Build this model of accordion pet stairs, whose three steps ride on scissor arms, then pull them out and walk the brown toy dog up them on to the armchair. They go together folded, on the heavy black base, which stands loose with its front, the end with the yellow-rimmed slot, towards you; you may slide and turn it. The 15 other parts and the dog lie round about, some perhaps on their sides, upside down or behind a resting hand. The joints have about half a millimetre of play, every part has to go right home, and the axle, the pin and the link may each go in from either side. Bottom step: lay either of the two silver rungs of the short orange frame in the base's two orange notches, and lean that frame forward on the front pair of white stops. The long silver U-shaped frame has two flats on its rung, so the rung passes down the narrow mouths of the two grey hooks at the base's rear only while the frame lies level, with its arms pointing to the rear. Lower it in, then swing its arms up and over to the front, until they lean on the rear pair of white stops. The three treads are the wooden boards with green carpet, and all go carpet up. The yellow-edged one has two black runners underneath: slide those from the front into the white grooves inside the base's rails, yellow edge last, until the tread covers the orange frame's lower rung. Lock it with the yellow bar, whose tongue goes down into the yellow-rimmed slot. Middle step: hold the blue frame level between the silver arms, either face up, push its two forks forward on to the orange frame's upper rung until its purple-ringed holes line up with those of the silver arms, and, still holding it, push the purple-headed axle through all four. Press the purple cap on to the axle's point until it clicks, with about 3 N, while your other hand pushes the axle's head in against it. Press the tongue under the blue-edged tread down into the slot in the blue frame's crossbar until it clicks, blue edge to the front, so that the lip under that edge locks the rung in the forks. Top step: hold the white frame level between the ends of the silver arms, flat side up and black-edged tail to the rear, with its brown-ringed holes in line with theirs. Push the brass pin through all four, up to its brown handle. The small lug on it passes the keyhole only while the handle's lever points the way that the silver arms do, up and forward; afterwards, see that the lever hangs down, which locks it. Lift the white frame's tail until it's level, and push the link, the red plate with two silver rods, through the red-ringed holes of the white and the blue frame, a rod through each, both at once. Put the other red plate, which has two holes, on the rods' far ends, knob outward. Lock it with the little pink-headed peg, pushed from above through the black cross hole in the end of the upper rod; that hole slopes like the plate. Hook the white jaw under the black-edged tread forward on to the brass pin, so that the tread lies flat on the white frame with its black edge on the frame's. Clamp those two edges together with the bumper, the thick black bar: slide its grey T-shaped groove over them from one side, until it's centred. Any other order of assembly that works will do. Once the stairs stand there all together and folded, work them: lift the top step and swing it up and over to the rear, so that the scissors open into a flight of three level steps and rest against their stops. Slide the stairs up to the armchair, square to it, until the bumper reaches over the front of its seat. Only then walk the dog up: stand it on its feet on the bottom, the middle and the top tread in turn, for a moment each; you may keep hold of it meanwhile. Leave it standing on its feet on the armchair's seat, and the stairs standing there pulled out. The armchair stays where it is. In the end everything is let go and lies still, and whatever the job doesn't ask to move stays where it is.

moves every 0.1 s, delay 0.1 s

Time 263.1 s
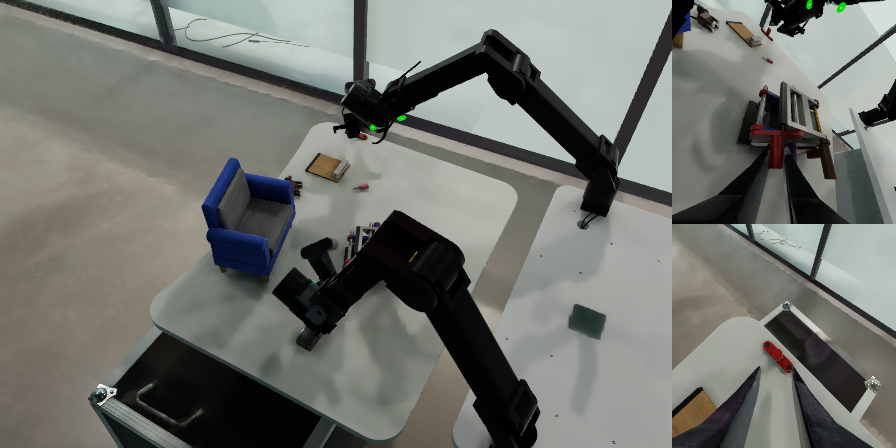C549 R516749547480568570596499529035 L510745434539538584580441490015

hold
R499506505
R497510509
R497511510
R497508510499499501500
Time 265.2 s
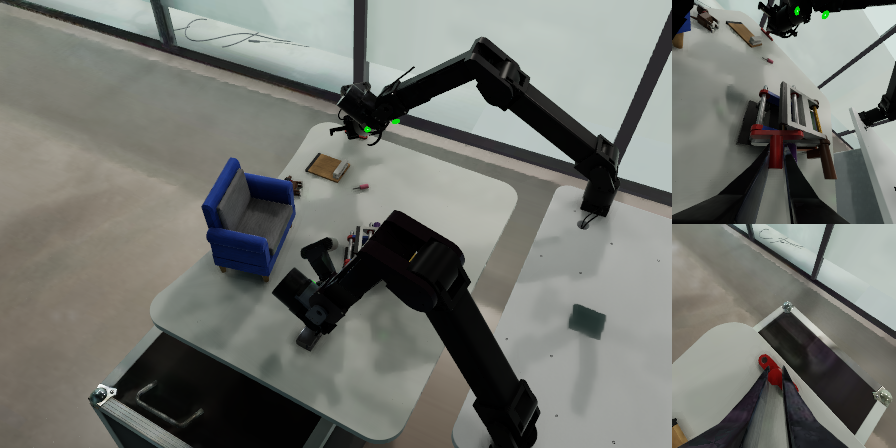C549 R514756554480568570596499529014 L510745434539538584580441490015

R501501499499500500487
R501501499
R500501499
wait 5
R501484493496498501490
R501468487492497502490
R499464479488497504490
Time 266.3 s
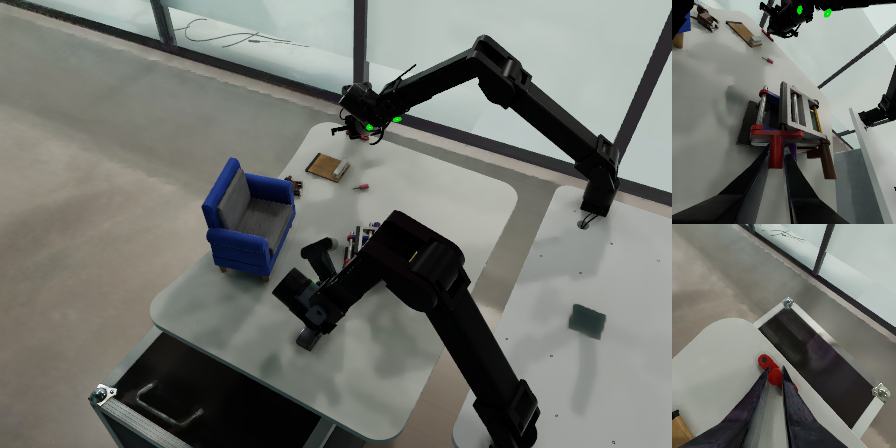C549 R515755552479572566595499531014 L510745434539538584580441490015

R496466474486498507490
R497479468483498506490
R498487464482498505490
R499491463482499505490
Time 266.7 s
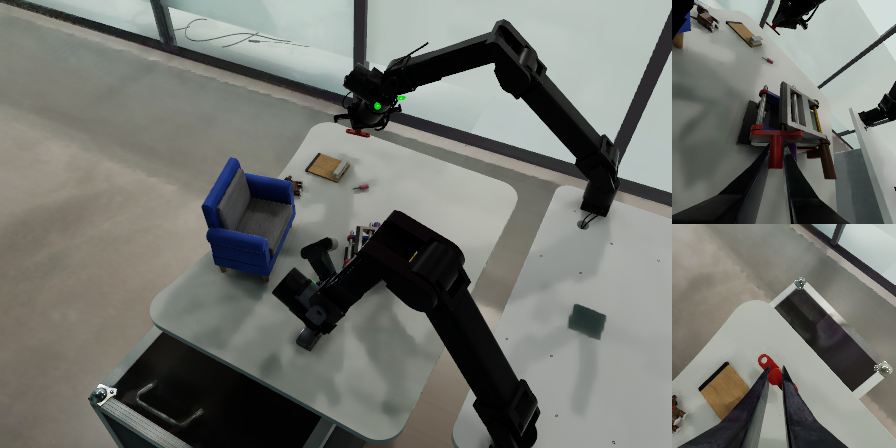C549 R515745540473584547594512533014 L510745434539538584580441490015

R498492463482499505490
R497493464483500504490
R497494464483500503490
R498494464482501502490
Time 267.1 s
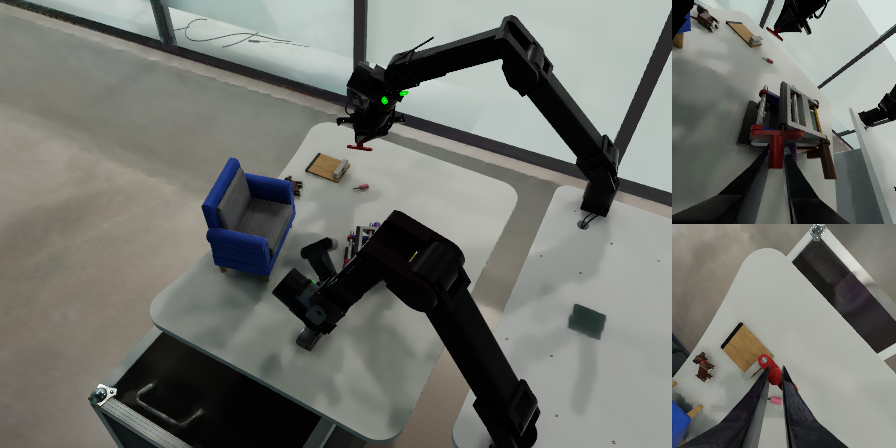C549 R516745525470592524593523530014 L510745434539538584580441490015

R497493464482501502490
R496493465482502502490
R496492465482502502490
R496493465482502501490
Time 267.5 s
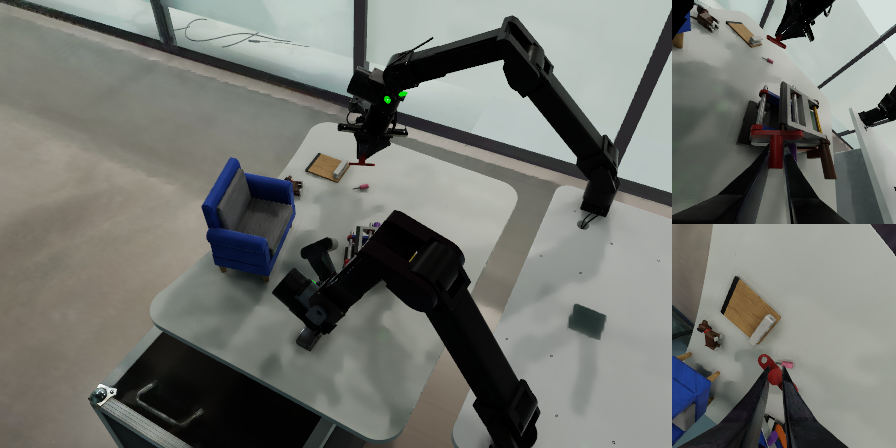C549 R517744510471596499593529521014 L510745434539538584580441490015

R496493465482502500490
R496495465482502499490
R498499464482502497490
R499500464482502496490
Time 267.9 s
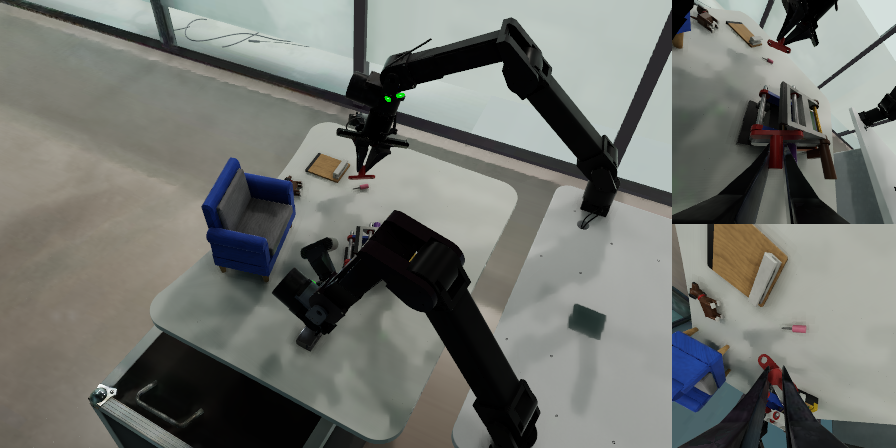C549 R516742497472593476594531511014 L510745434539538584580441490015

R498499464481502496490
R497499464481503496490
R498500464482503495490
R498501466483503495490
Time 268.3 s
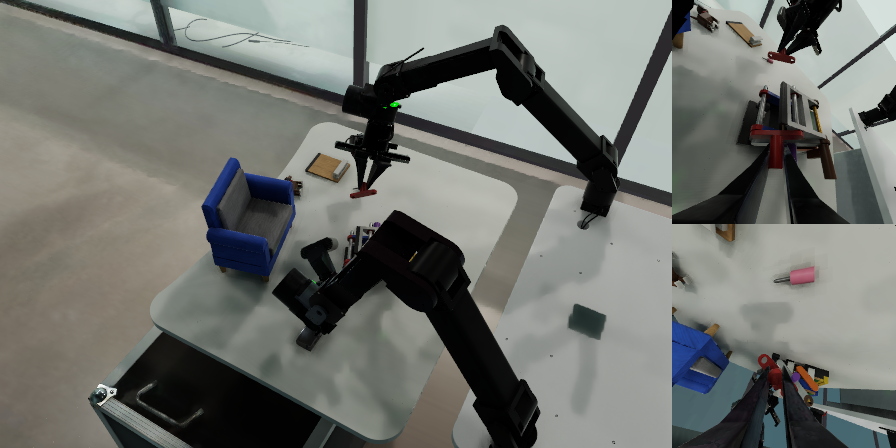C549 R517742483477586454597526500014 L510745434539538584580441490015

R498502470485502495490
R498502478488502496490
R497502483492501498490
R496502485495501499490
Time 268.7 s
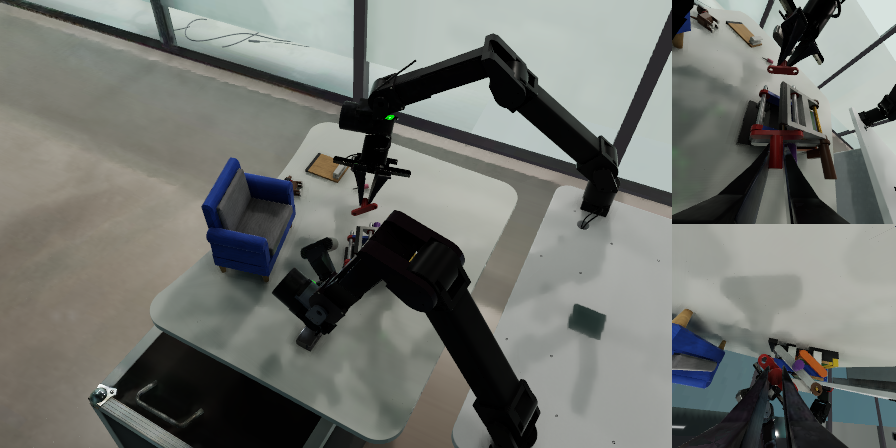C549 R517743472482578440598518493014 L510745434539538584580441490015

R496503487496501500490
R496503489497501500490
R497503492497501500490
R497503492
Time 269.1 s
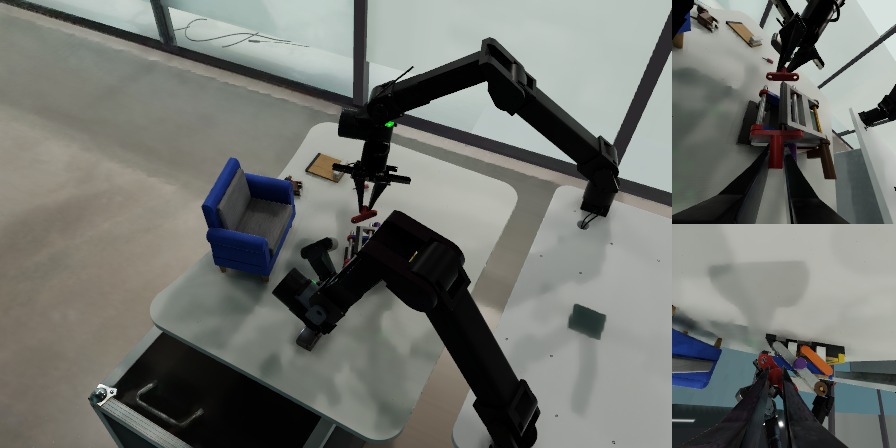C549 R517743468482575436598515491014 L510745434539538584580441490015

R496503492498500501490
R496503491498500500490
R496502493
R496500497
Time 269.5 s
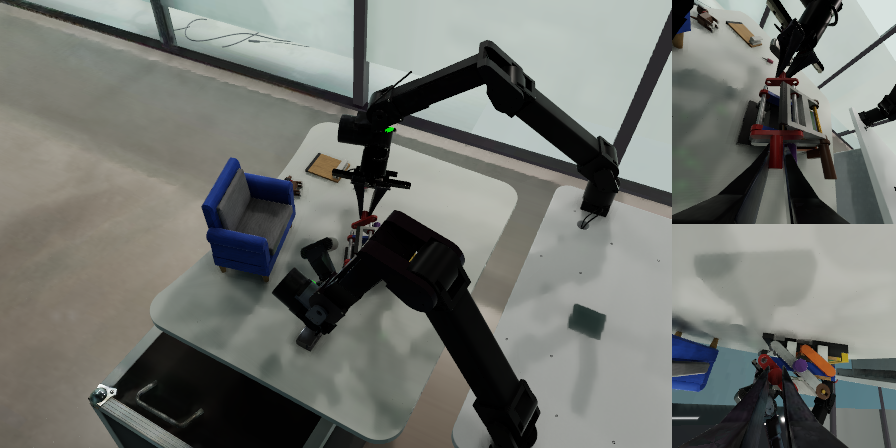C549 R517744465484573434599513490014 L510745434539538584580441490015

R496499499
R496500500
R496500500
R496500500
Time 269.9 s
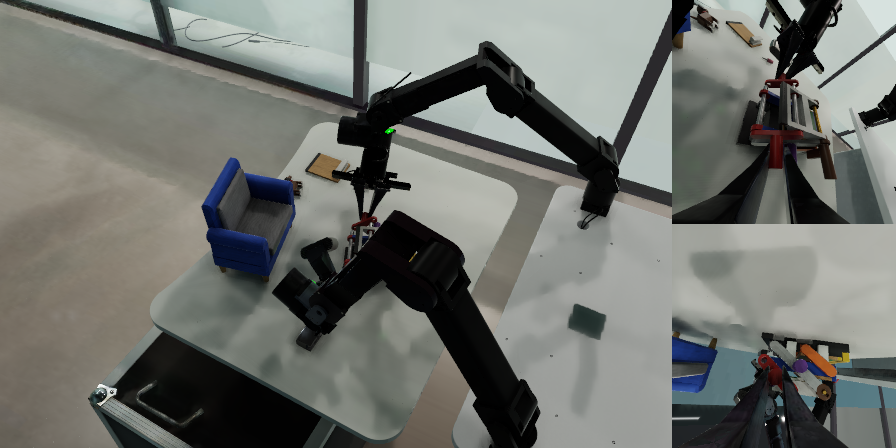C549 R517744465484573434599513490014 L510745434539538584580441490015

R497500500
hold
hold
hold
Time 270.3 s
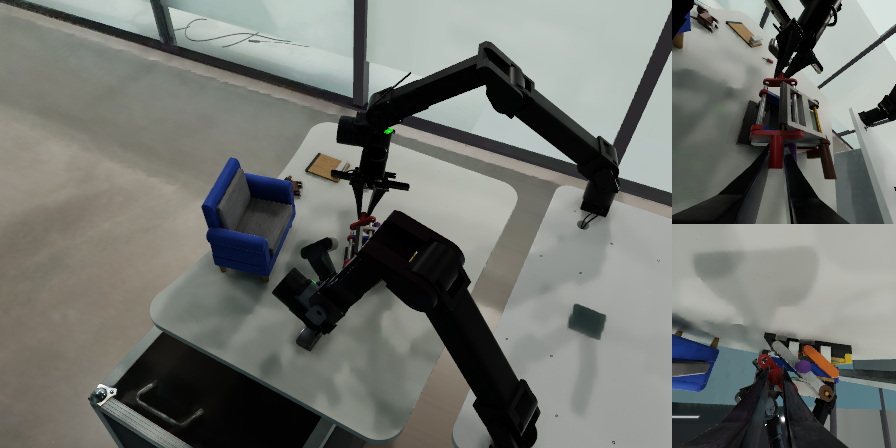C549 R516744465483573434598514490014 L510745434539538584580441490015

hold
R499499498498500501490
R499499497497500502490
R500499496
R500500497
R500498497
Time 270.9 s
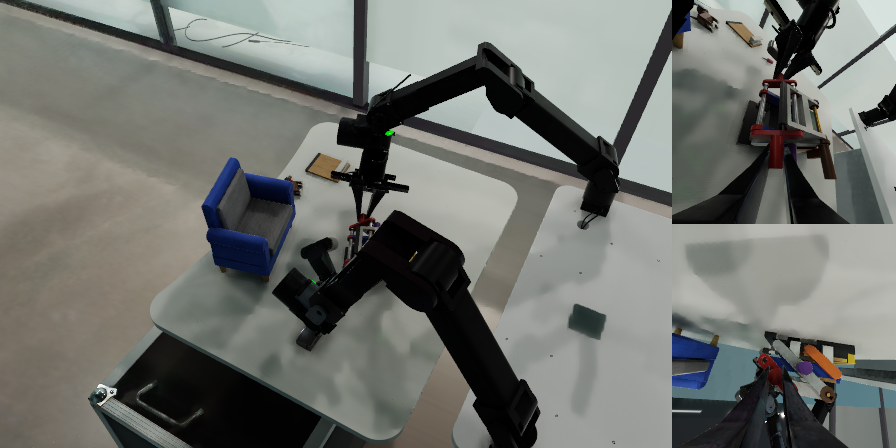C549 R516745464482571432598516490014 L510745434539538584580441490015

R500498497
R500498498
R499497499
R500497500
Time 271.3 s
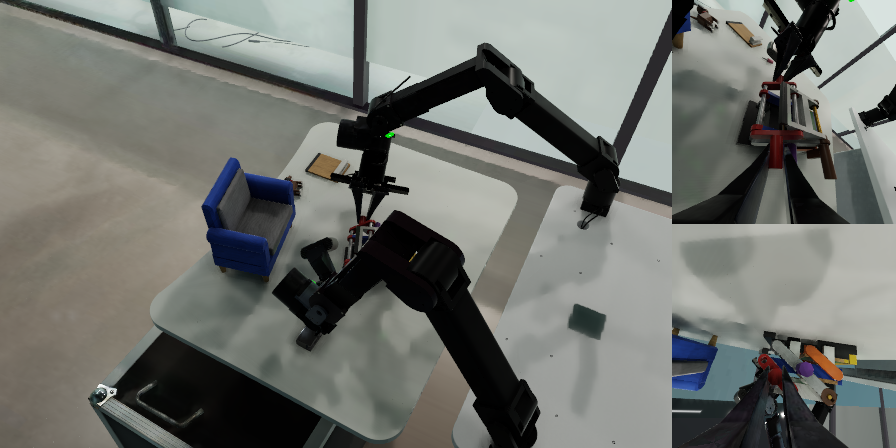C549 R516745463482571432598515490014 L510745434539538584580441490015

R500497500
R500497500
R500497500
R500497500
R500497500
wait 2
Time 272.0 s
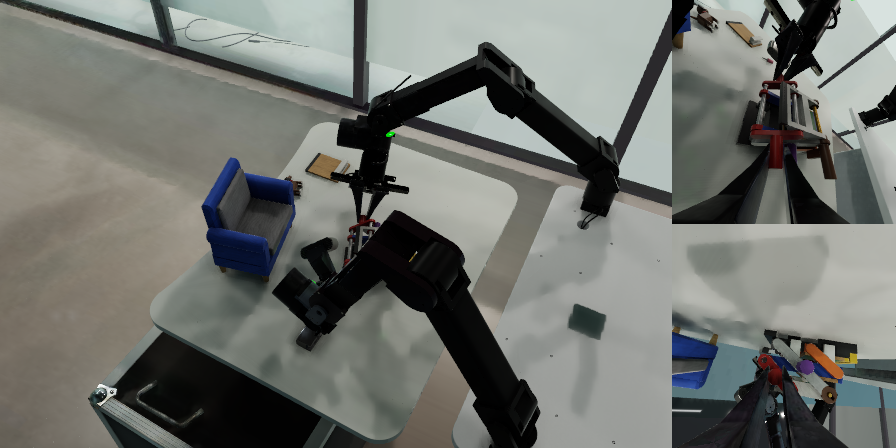C549 R516744462481571432598516490014 L510745434539538584580441490015

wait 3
R500500499501500499490
R500500498
R500500498
R500500498
R500500497
